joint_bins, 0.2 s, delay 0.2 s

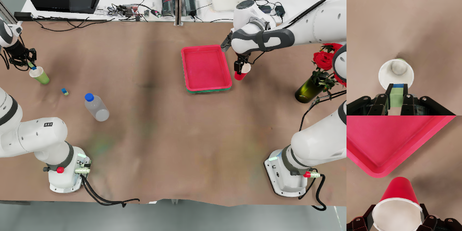R joints 8 10 18 -123 -14 119 -21, 464 -339 160, -11 -24 -96, 84 -54 4, 72. L joints 15 9 13 -127 -3 136 -4, 478 794 145, 1 0 -100, 58 -81 0, 19. Camera -239 5 1034, 43 2 -90, 2 -100 -1

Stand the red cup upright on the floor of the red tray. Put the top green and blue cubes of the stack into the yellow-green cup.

136 139 130 144 126 121 137 92 128 128 128 128 128 128 128 0
